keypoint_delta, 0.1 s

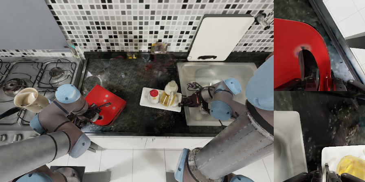R 259 788 339, -49 86 9, -85 -50 16, 8. L -263 760 241, 0 100 -1, -53 -1 -85, 27. Camera 948, -1 87 48, 100 1 0

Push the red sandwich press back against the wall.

R500500500493496501507504498 L513499515516500525487499480
